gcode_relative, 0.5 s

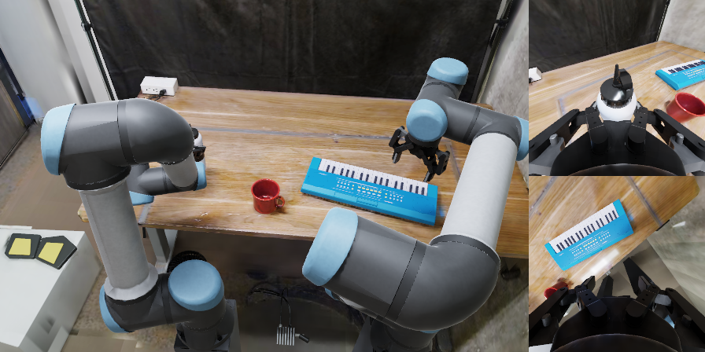R 323 -255 291, -2 1 -100, -67 -74 1, 85. L 501 361 165, 68 -48 -56, -58 -82 0, 57. Camera -444 61 1060, 68 6 -73, 8 -100 0

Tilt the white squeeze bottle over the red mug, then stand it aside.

T2 G91 G1 X2.8 Y4.7 Z-38.1 A0.2 B-0.1 C-0.1 S17.3
